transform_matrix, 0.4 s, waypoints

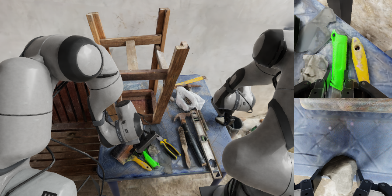R 485 -492 6, 0 2 -100, 99 11 0, 68. L 293 7 22, -24 -25 -94, -65 76 -3, 29. Camera -138 22 922, 68 -5 -73, -8 -100 -1
right matrix: -0.107 0.994 -0.002 0.485 0.994 0.107 0.018 -0.492 0.018 0.000 -1.000 0.006; gripper: 0.068
left matrix: -0.720 -0.650 -0.243 0.293 -0.602 0.759 -0.248 0.007 0.345 -0.032 -0.938 0.022; gripper: 0.029

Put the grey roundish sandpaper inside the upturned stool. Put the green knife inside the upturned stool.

right matrix: -0.107 0.994 -0.014 0.485 0.994 0.107 0.024 -0.492 0.026 -0.011 -1.000 0.006; gripper: 0.082
left matrix: -0.715 -0.651 -0.254 0.293 -0.604 0.759 -0.244 0.007 0.352 -0.021 -0.936 0.022; gripper: 0.042
